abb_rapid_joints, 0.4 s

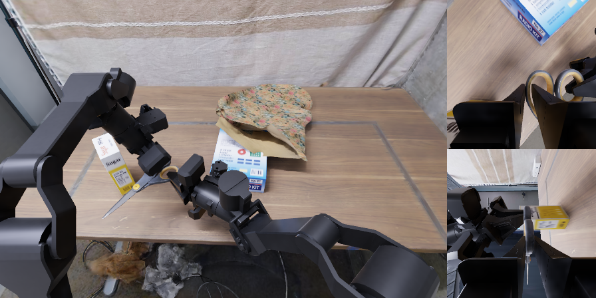R joints 41 121 62 59 -18 90, 388 163 153, 51 86 -1, -1 -1 -100, 8. L joints 1 120 118 -78 17 49, 440 210 158, 17 -29 -94, -76 -65 6, 7. Camera 47 18 614, 69 4 -73, 3 -100 -2
T_ROB_R: MoveAbsJ [41.2,121.2,61.7,58.8,-18.4,90.1], vmax, fine, tool0;
T_ROB_R: g_MoveTo 7.7;
T_ROB_L: MoveAbsJ [1.3,120.2,117.8,-77.8,17.2,48.6], vmax, fine, tool0;
T_ROB_L: g_MoveTo 7.3;

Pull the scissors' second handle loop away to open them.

T_ROB_R: MoveAbsJ [48.6,116.1,52.5,62.9,-0.1,90.2], vmax, fine, tool0;
T_ROB_R: g_MoveTo 1.4;
T_ROB_L: MoveAbsJ [1.3,120.2,117.8,-77.9,17.3,48.4], vmax, fine, tool0;
T_ROB_L: g_MoveTo 0.0;
